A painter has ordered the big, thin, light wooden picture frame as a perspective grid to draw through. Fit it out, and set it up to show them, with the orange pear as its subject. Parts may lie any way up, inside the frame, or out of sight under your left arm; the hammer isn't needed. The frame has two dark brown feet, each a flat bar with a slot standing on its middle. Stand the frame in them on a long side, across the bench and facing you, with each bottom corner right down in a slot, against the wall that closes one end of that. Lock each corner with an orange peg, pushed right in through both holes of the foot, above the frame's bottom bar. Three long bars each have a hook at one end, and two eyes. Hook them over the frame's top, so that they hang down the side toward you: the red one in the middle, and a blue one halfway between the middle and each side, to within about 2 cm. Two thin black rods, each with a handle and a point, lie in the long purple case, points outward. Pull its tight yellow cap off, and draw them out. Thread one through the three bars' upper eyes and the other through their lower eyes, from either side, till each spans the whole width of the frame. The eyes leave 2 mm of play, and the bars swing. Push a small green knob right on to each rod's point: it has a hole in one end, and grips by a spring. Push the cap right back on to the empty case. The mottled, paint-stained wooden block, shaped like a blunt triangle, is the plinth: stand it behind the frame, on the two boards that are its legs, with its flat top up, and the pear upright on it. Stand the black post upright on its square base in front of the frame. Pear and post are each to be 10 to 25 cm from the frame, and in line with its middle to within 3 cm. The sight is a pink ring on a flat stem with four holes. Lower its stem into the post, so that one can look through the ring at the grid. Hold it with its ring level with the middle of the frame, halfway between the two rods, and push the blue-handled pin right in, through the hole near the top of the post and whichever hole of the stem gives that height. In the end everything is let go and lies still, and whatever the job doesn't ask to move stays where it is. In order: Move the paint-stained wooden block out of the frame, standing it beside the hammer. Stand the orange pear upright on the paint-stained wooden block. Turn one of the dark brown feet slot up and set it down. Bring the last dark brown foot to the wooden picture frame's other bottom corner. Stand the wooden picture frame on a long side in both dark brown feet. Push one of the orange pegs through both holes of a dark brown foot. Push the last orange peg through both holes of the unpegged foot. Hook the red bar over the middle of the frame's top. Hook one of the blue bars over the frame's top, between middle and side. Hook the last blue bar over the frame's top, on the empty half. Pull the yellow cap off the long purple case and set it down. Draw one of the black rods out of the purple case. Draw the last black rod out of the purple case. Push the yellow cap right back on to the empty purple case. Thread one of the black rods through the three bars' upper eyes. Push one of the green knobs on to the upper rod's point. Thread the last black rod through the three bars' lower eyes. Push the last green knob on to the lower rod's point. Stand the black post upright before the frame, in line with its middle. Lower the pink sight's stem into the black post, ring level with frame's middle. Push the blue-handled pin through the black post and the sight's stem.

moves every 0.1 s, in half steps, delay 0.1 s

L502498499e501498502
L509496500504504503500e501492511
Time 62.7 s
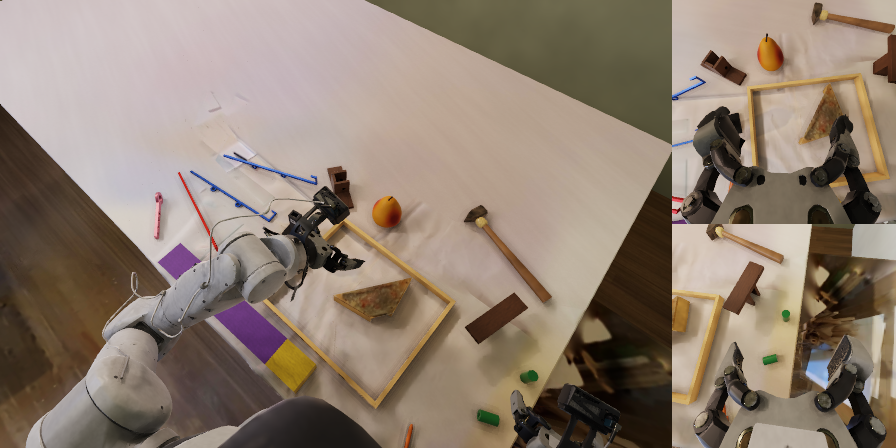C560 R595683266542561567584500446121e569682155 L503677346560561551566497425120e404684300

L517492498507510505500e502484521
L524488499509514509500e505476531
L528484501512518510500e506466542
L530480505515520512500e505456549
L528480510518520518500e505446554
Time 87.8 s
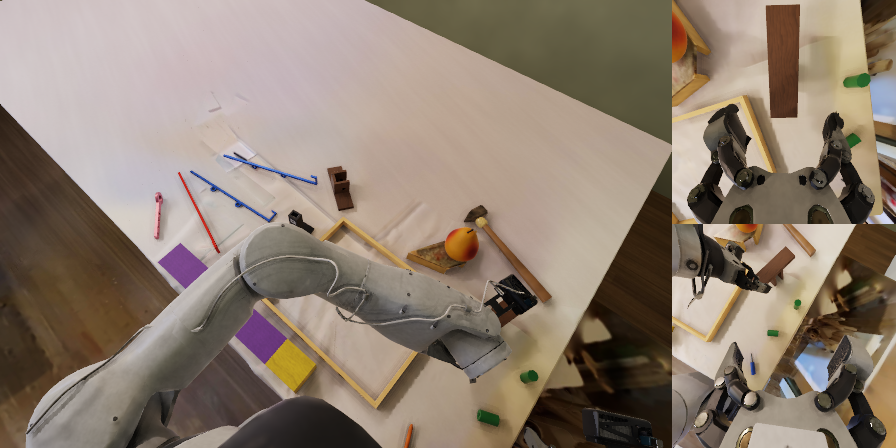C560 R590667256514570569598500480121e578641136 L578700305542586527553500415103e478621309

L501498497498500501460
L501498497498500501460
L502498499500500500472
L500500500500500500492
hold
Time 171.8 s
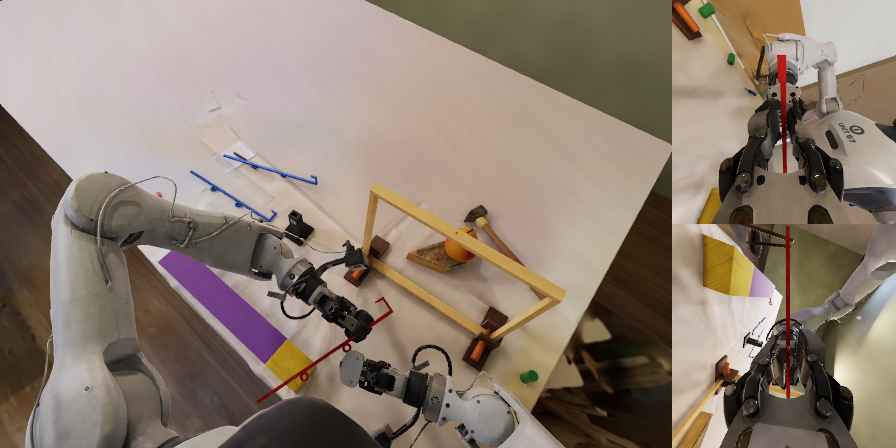C560 R502680283407514533477406476026e587626202 L514673295578498437477406475006e409620326

hold
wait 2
R488502504
R475502508
R464504510
R460504510
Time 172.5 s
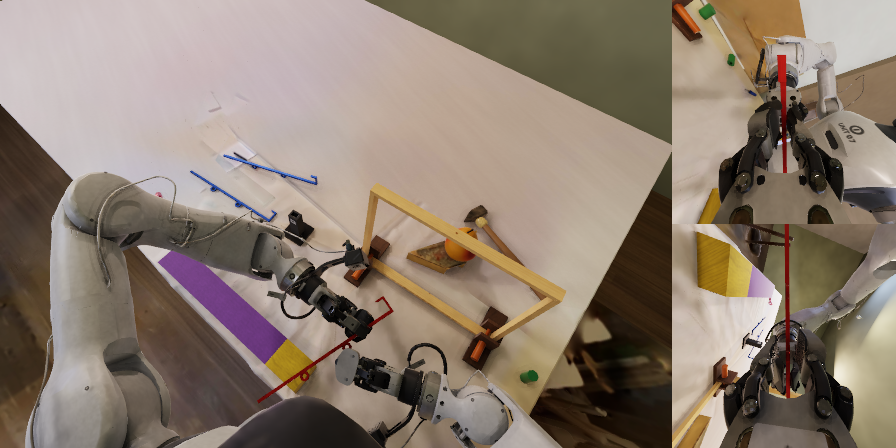C560 R499680285407514533477406476026e586627203 L514673295578498437477406475006e408620326

R466504509
R470504507500500500500e497516511
R479504507e498514505
R483500502
R492500502
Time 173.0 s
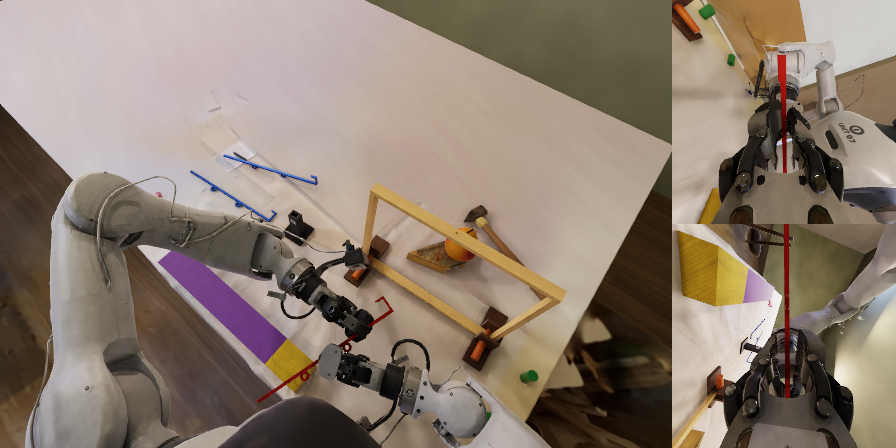C560 R492681287407514533477406476026e585629207 L514673295578498437477406475006e408620326

R496500500
hold
hold
R498500501500502500474
R498500501500502500474
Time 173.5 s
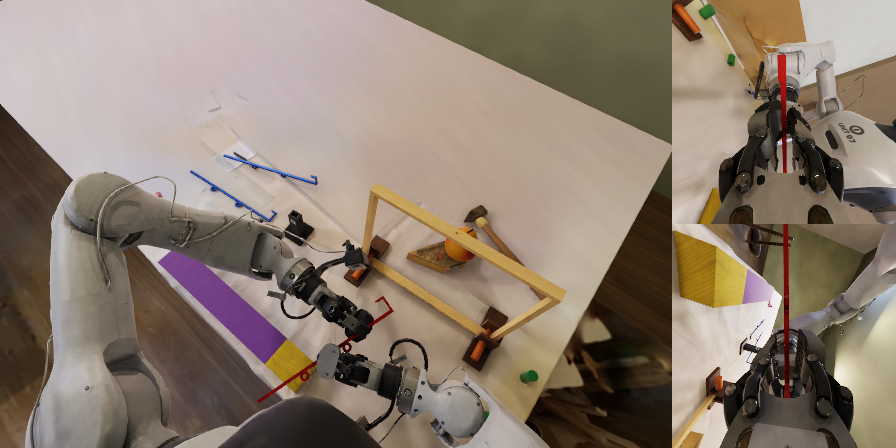C560 R491681287407514533477406476020e585630208 L514673295578498437477406475006e408620326

R500500500500500500486
R500500500500500500494
R500500500500500500494
R500500500500500500494
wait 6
L500500500500500500517
L500500500500500500517
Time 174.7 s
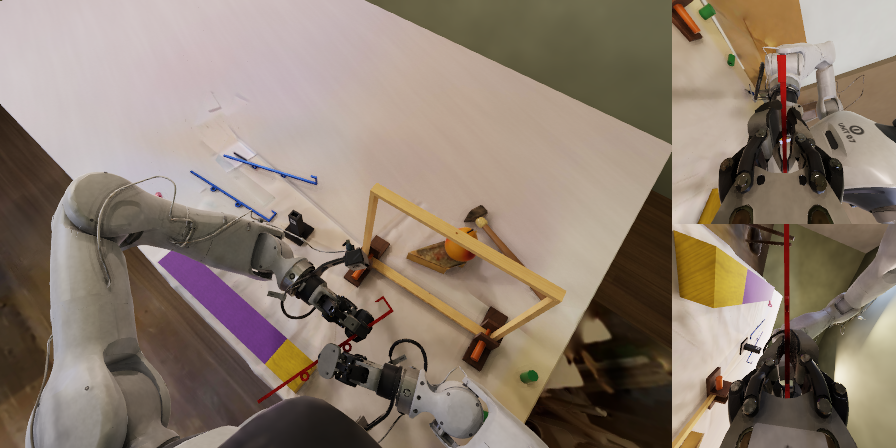C560 R491681287407514533477406476007e585630208 L514673295578498437477406475007e408620326

L500500500500500500514
hold
hold
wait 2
L486500512
L470502525
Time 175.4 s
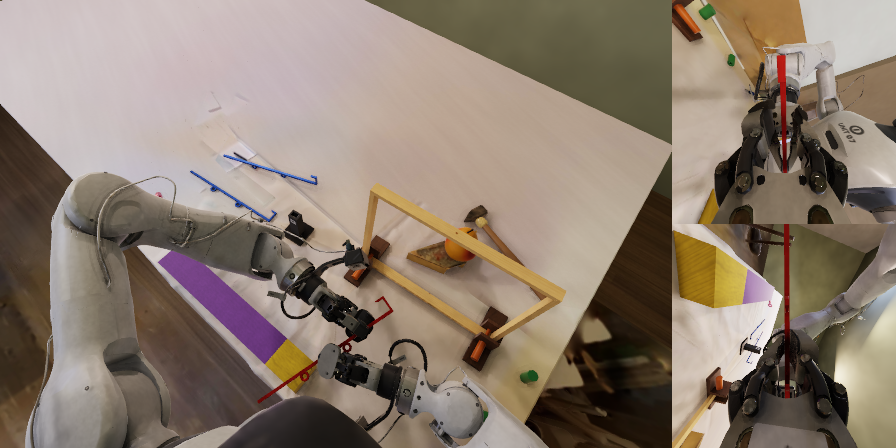C560 R491681287407514533477406476007e585628207 L513673296578498437477406475022e405621325

R515496503498504492494 L445500551507494505500e426516475
R531494507493506483494 L430498568515492508500e403518461
R560484516490512469494 L419490592528486510500
R581480521488518456494 L414488604540482515500
R597474535494526449494 L412482609545478517500
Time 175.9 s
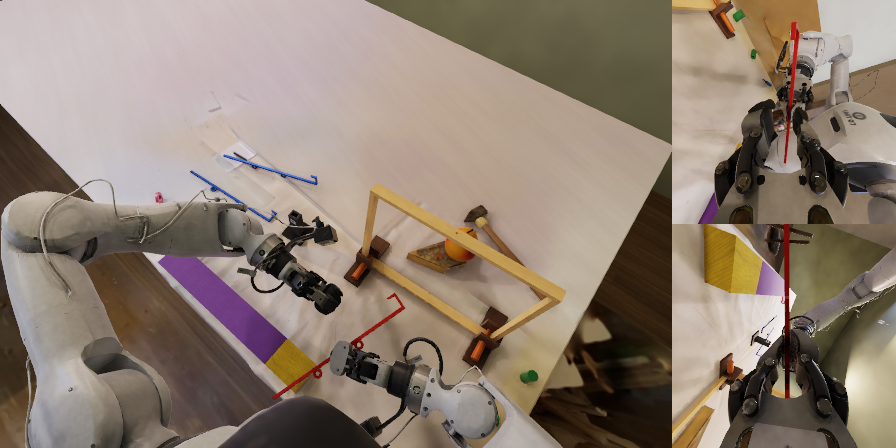C560 R499680289413532538460409485007e585621203 L497674311580515442488409460022e388625317

R604476540500532444494 L412480609548476518500
R605478546505536441494 L415476610552476518500
R604478547508536442494 L416474607555476519500
R597480548506536443494e473446492 L414476608554476521500
R592482547506536443494e471454509 L413478606554476521500
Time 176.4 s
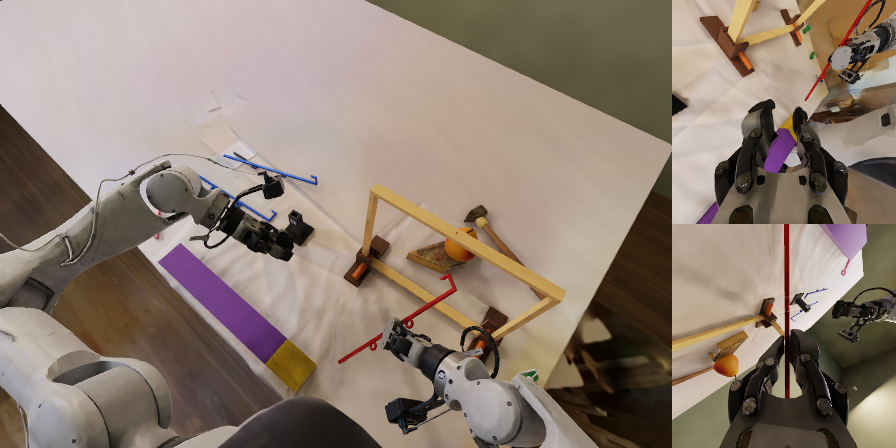C560 R526677300454567559420441505007e580601196 L473673339581552475517437424022e369639298

R573478550506538447494 L413480606554478521500
R564480550506540447494 L411480603552478522500
R544484549502540452494 L414482599550480521500
R528484549499542455494 L418484594547480521500
R512486548500538462494 L439486573534486514500
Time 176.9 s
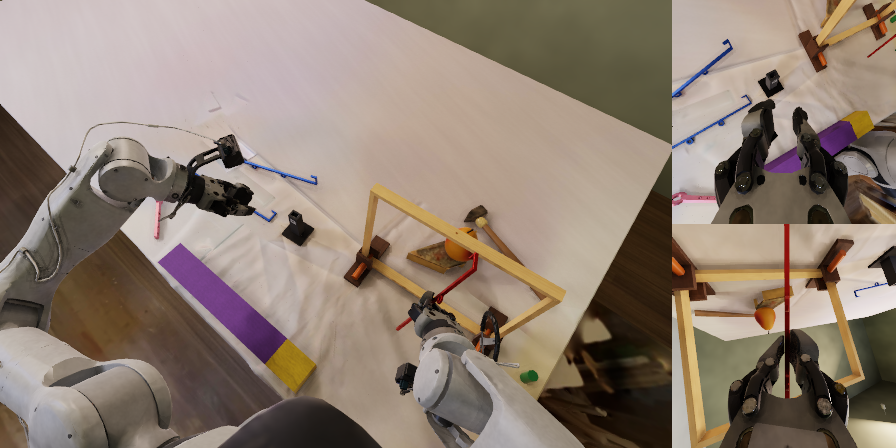C560 R545674311514574566410482539007e569592206 L450670366568571520543484411022e365645290

R502494546499534469494 L456488550523490510500
R512502548499524480494e421490569 L477494525512494505500
R520506551501514488494e426484548 L497496506
R536498538502508490494
R527500526
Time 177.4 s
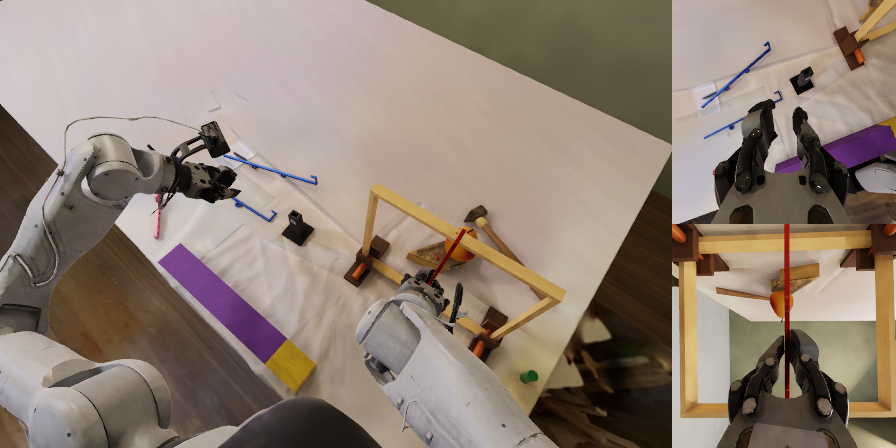C560 R548674323542569559419499558007e553591223 L442669375561571534549500413022e365647289

R515502512e479492507
R508502503e479490504
R507494501
R505496502
R504496503
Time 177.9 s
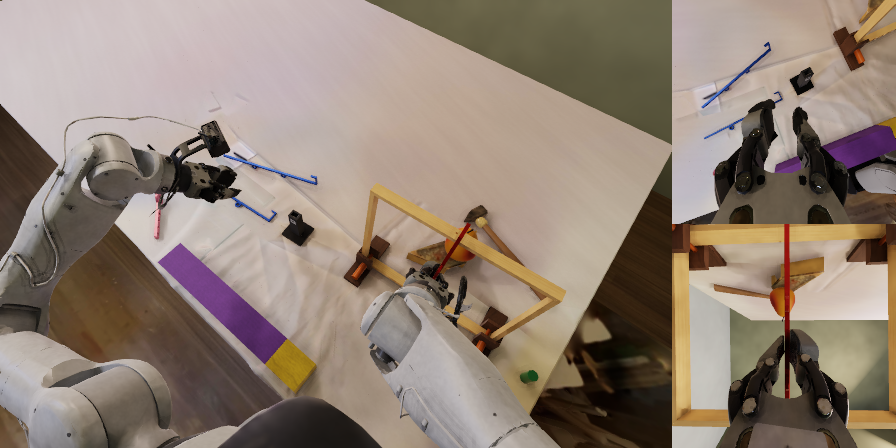C560 R551674325543568559419500559007e550590225 L443668375562571534549500413022e365647289

R504496503
R504496500
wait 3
R502508504501500497494
R504518507503502496494
R502528504e474500516
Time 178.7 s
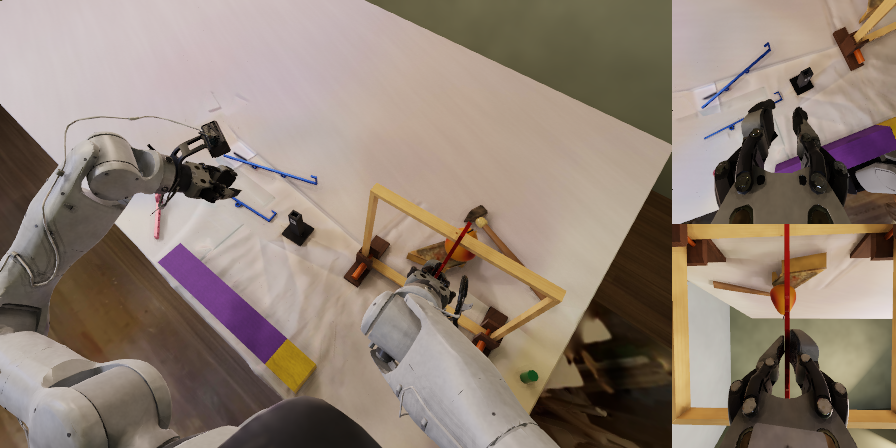C560 R552674326545566560420501559007e549590226 L443668375562571534549500413022e365647289

R500528500e471496513
R504516498
R502514499
R497514499
R497514499e487498505
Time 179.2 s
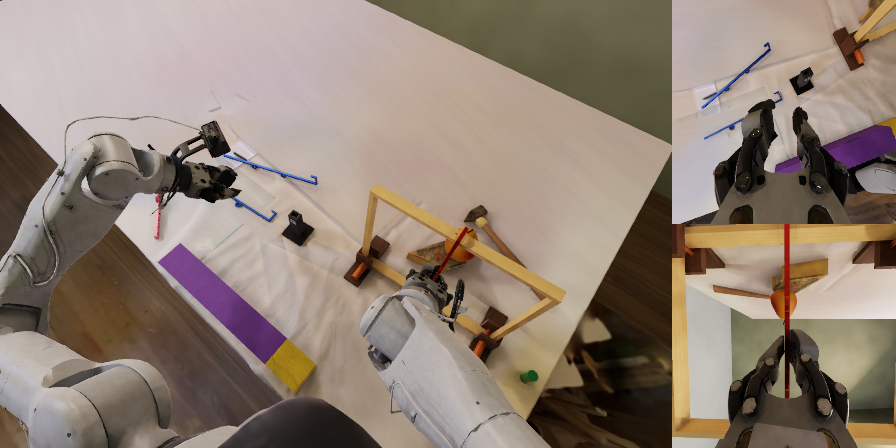C560 R552679326545566560420501560007e545590228 L443668375562571534549500413022e365647289

R497508499e486496503
hold
hold
hold
hold
R500500500500500500514 L500500500500500500513
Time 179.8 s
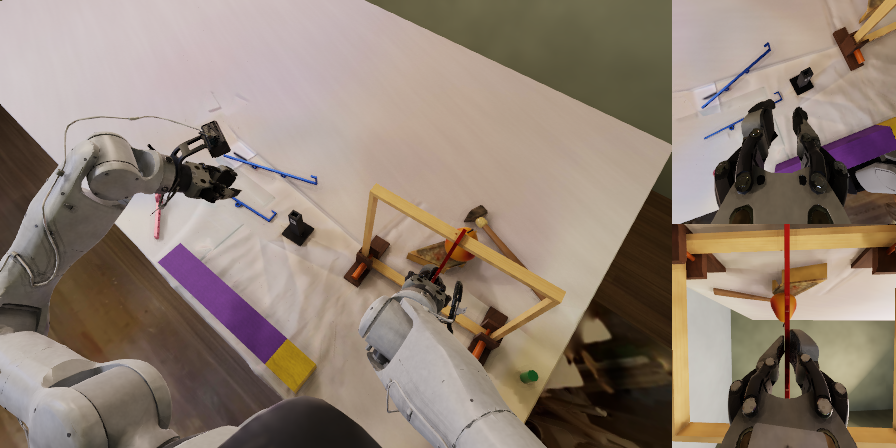C560 R552680326545567559420501560007e544590228 L443668375562571534549500413022e365647289

R500500500500500500511 L500500500500500500513
R500500500500500500509 L500500500500500500509
hold
hold
hold
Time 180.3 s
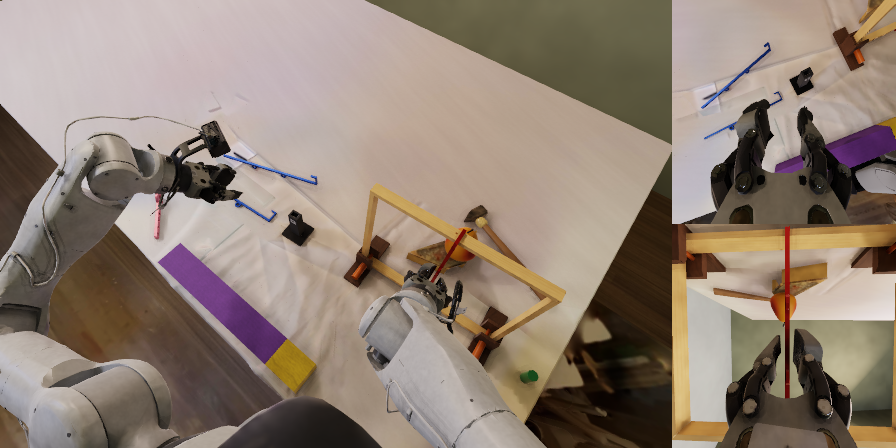C560 R552680326545567560420501560017e544589227 L443668375562571534549500413035e366644292

hold
R492490489 L508510516503508510500
R484478479 L518522531507516519500
R469454462 L536540556513528534500
R459436447 L547556573516536548500
R475434425513520516500e492442432 L557566588519542558500
R497442409526542529500e502446422 L559572596522546563500
